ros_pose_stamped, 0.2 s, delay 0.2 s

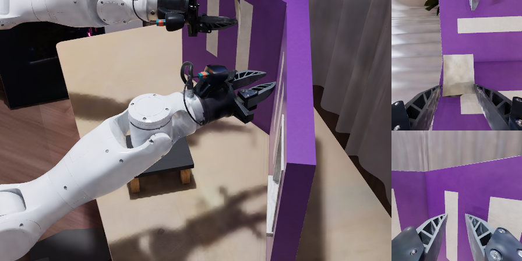R 627 -118 289, 97 23 0, 23 -97 0, 30. L 641 83 332, 87 -49 1, 1 0 -100, 54. Camera 196 -908 1033, 24 67 -70, 94 -34 1
right_pose: {position: {x: 0.6267, y: -0.1175, z: 0.2890}, orientation: {x: -0.702, y: -0.084, z: -0.703, w: 0.080}}
right_gripper: {position: 0.0299}
left_pose: {position: {x: 0.6411, y: 0.0827, z: 0.3321}, orientation: {x: -0.354, y: 0.608, z: -0.614, w: 0.359}}
left_gripper: {position: 0.0537}

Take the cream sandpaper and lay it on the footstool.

right_pose: {position: {x: 0.5721, y: -0.0954, z: 0.2918}, orientation: {x: -0.689, y: -0.154, z: -0.691, w: 0.154}}
right_gripper: {position: 0.0305}
left_pose: {position: {x: 0.6244, y: 0.0490, z: 0.3121}, orientation: {x: -0.290, y: 0.646, z: -0.644, w: 0.289}}
left_gripper: {position: 0.0478}
